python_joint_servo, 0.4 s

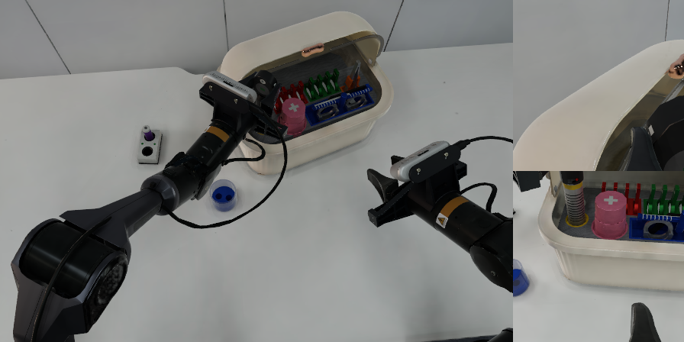R joints 22 57 -30 -9 8 6, 293 -196 263, 78 34 -53, 40 -92 1, 41. L joints -33 118 -70 9 -40 -5, 483 -24 257, 79 -61 -8, -61 -79 -1, 40. Camera 9 43 896, 43 -5 -90, -11 -99 0
right.servo_j([0.387, 0.994, -0.529, -0.159, 0.143, 0.104])
right.gripper.move(0.041)
left.servo_j([-0.570, 2.052, -1.222, 0.160, -0.690, -0.083])
left.gripper.move(0.040)

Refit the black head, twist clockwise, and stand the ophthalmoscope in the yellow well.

right.gripper.move(0.040)
left.servo_j([-0.558, 2.041, -1.200, 0.203, -0.736, -0.115])
left.gripper.move(0.030)
